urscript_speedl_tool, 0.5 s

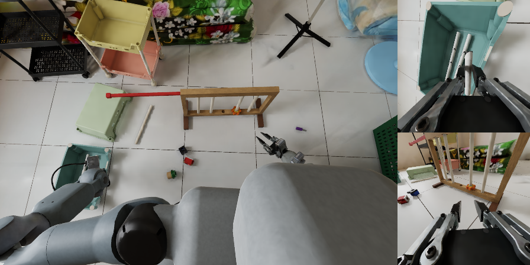R 324 1085 295, -62 34 71, 75 0 66, 33. L -516 1091 109, -42 89 21, 90 38 20, 15. Camera 1201, 0 96 28, 100 0 0

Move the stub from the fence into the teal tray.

speedl(in_tool([0.000, 0.000, 0.000, 0.00, 0.00, 0.00]), a=5) # right
rq_move(170) # right
speedl(in_tool([-0.031, -0.019, 0.084, -0.22, -0.25, 0.16]), a=5) # left
rq_move(255) # left
